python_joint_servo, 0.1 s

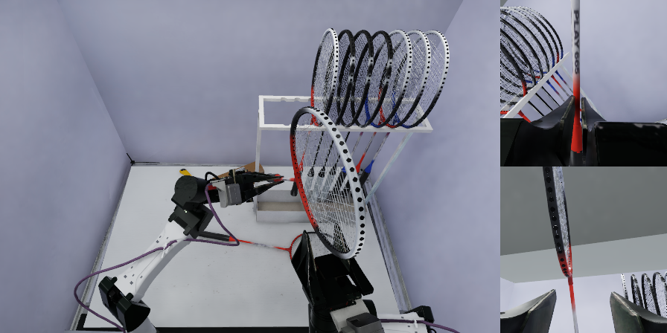R joints 87 63 67 79 22 -70, 101 -136 652, 35 8 93, 26 -96 -2, 55. L joints -39 97 107 25 50 12, 283 -73 567, -6 -92 39, -78 -21 -59, 7. Camera -124 -2 1129, 62 0 -78, 2 -100 2
right.servo_j([1.516, 1.094, 1.169, 1.374, 0.379, -1.221])
right.gripper.move(0.055)
left.servo_j([-0.681, 1.687, 1.861, 0.438, 0.877, 0.207])
left.gripper.move(0.007)

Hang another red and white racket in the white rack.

left.servo_j([-0.684, 1.699, 1.850, 0.428, 0.874, 0.209])
left.gripper.move(0.000)
